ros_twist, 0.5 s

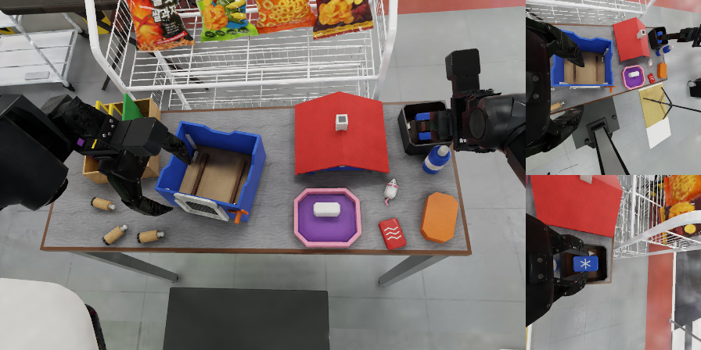R 560 -479 43, 47 3 -88, 6 -100 0, 42. L 377 37 187, -11 -41 -91, -96 26 0, 93. Camera 135 -192 839, 37 11 -92, 0 -99 -12

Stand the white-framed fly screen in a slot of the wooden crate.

right_twist: {linear: {x: -0.001, y: -0.001, z: -0.002}, angular: {x: 0.00, y: 0.00, z: 0.00}}
right_gripper: {position: 0.057}
left_twist: {linear: {x: 0.000, y: 0.000, z: 0.000}, angular: {x: 0.00, y: 0.00, z: 0.00}}
left_gripper: {position: 0.093}
